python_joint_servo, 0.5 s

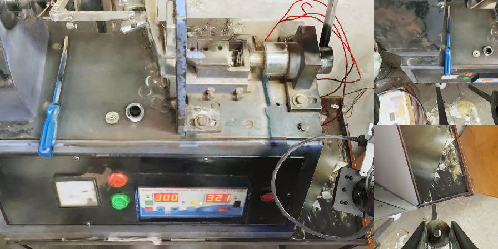R joints -10 78 18 -6 3 3, 229 -279 301, 38 -13 -92, -24 -97 3, 21. L joints 12 77 97 -83 5 11, 276 277 629, 46 1 -89, 1 -100 0, 98. Camera 3 17 1019, 43 -2 -90, 0 -100 2
right.servo_j([-0.170, 1.366, 0.307, -0.107, 0.060, 0.057])
right.gripper.move(0.021)
left.servo_j([0.216, 1.348, 1.689, -1.450, 0.090, 0.186])
left.gripper.move(0.098)

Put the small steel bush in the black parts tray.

right.servo_j([-0.323, 2.364, 0.372, 0.986, -0.058, -0.095])
right.gripper.move(0.000)
